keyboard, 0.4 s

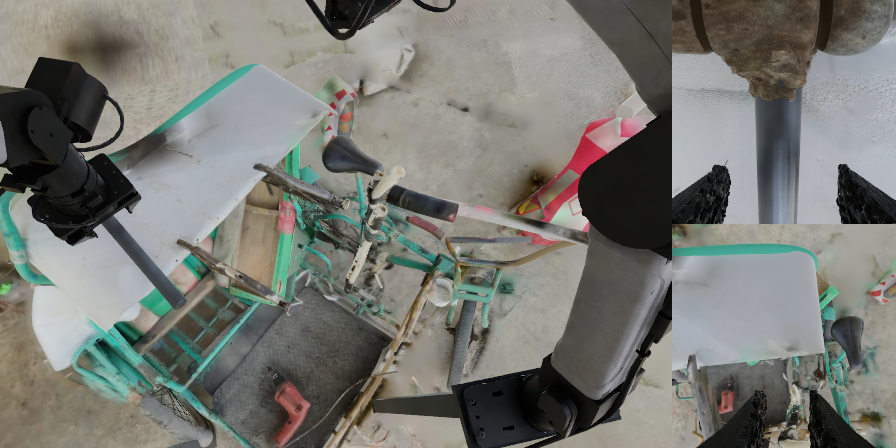R 37 336 436, -37 86 35, 69 0 72, 24. L -273 541 244, -7 99 9, 70 -1 71, 55. Camera 564, 9 90 42, 100 -9 0

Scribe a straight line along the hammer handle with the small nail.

R> r1 L> f7 s5 k1 x1
